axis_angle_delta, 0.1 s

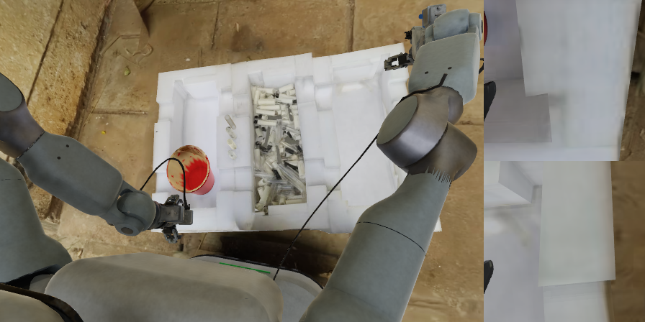R 717 -424 218, 30 6 -95, 15 -99 -1, 101. L 153 225 214, -1 3 -100, -99 -16 0, 100. Camera 163 -175 1110, 22 24 -95, 14 -97 -21

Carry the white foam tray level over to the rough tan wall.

right position: -0.1 0.0 -1.2; rotation: 0.17 -0.98 -0.11 5.1
left position: 0.1 -0.1 -1.9; rotation: -0.75 -0.54 -0.39 0.2; gripper: 10.1
